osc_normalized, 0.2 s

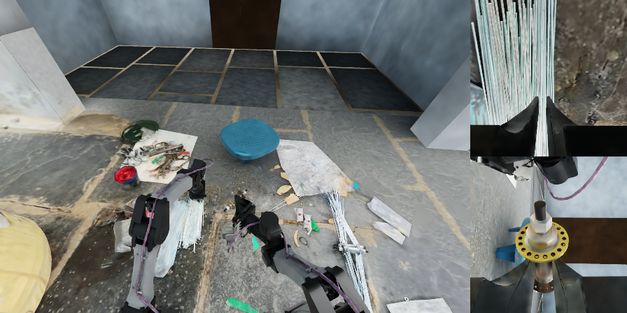R 363 -43 219, 64 76 -4, 5 2 100, 17. L 473 143 35, 33 1 -94, 9 -100 2, 8. Camera -44 -53 876, 70 2 -71, 3 -100 0

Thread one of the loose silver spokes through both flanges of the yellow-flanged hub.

[0.000, 0.000, 0.000, 0.000, 0.000, 0.000, 1.00, 0.000, -0.001, 0.002, -0.004, 0.008, 0.001, 0.81]
